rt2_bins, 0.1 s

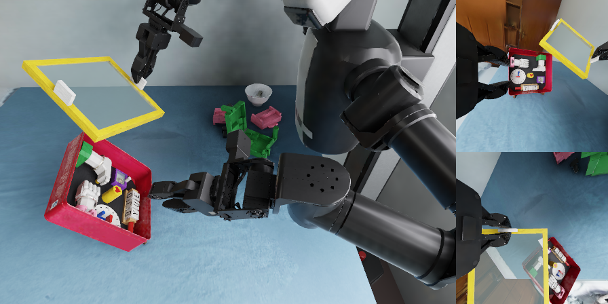R 576 -73 298, 46 15 -87, 38 85 35, 10. L 462 321 225, 80 -32 -51, -56 -10 -82, 40. Camera 315 703 724, -1 -73 -68, -100 1 0

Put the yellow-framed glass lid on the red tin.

0 127 138 123 122 122 139 255 128 128 128 128 128 128 146
